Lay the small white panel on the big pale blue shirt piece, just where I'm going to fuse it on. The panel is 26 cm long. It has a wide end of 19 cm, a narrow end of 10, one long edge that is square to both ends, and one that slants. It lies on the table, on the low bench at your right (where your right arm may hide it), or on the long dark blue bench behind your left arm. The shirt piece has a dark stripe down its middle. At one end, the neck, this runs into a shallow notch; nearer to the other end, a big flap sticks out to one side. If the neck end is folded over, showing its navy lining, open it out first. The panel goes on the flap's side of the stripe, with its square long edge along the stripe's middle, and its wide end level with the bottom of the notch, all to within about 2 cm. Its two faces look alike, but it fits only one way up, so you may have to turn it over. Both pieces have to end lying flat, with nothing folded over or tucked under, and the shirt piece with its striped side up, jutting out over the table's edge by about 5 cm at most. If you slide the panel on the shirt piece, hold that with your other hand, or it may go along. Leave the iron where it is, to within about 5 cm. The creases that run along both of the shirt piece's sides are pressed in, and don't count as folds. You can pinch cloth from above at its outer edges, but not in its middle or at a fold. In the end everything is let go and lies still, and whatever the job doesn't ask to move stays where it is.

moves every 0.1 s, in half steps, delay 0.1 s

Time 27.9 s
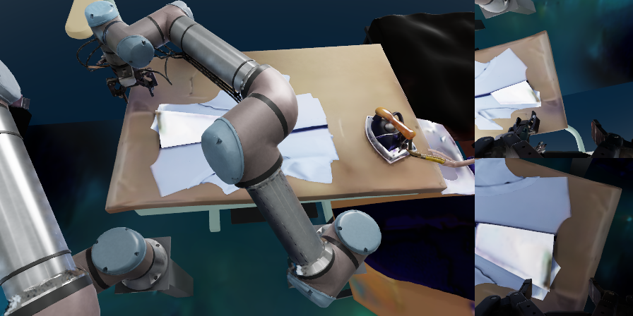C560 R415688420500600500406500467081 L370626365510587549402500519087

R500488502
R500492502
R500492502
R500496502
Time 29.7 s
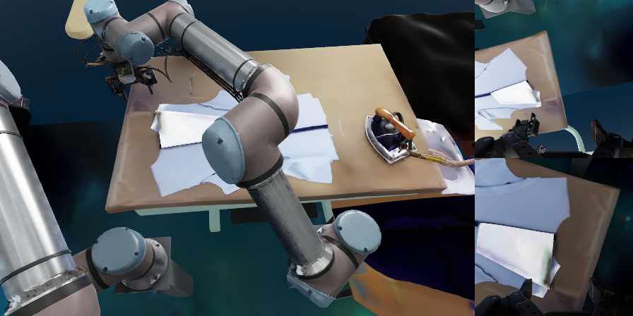C560 R415686420500600500406500467081 L370626365510587549402500519087

done
